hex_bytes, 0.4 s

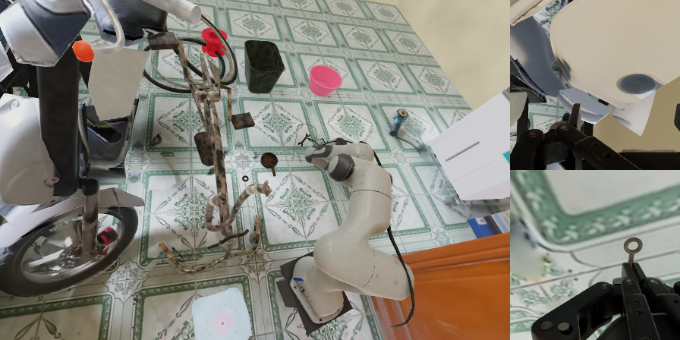R 618 1162 777, 5 95 30, -99 0 17, 4. L -786 389 -22, -16 89 43, -94 0 -35, 87. Camera 1218, 16 86 49, 98 -19 0

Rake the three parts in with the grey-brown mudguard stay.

7FF7F9800800800800FF3800800800800800800014
